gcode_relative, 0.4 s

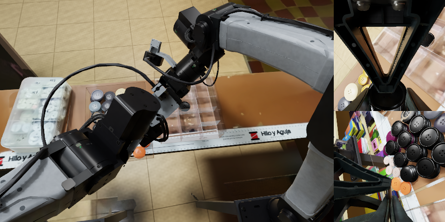R 291 19 134, -35 73 -59, 65 -27 -71, 4. L 274 35 131, 68 -35 -64, -68 -63 -38, 35. Camera 68 40 558, 41 -10 -91, -12 -99 5

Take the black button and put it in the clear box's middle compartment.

T1 G91 G1 X0.1 Y-0.4 Z0.5 A0.1 B0.0 C-0.1 S0.0
T2 G91 G1 X-0.4 Y-0.2 Z-0.4 A0.0 B0.1 C-0.1 S48.3
